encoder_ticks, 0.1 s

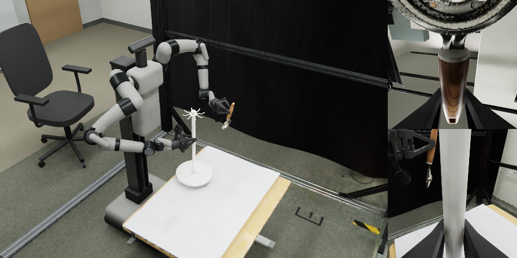R joints 28 63 -19 -141 23 -12 -19, 326 -14 283, 51 86 -1, 86 -51 -1, 19. L joints -62 71 -114 -102 -128 64 -31, 402 241 352, 97 -26 0, 26 97 0, 24. Camera 1169 -1289 1393, -45 69 -56, 83 55 0
2361,2769,1831,440,2312,1907,1834,19,1339,2860,750,891,595,2773,1693,24

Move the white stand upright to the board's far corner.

2314,2704,1802,465,2296,1952,1818,0,1339,2860,750,891,595,2773,1693,0
